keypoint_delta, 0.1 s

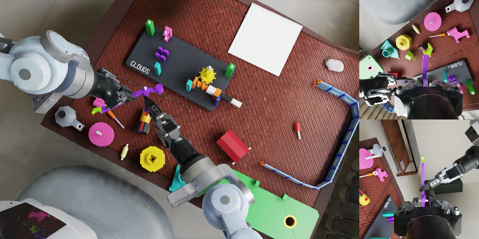R -75 894 176, -57 20 80, 0 -97 25, 26. L -110 901 192, 43 90 1, -48 22 85, 10. Camera 1118, 0 99 15, 100 0 0

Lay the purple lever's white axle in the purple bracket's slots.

R500501501500474507499526494 L500500500505498492496502508
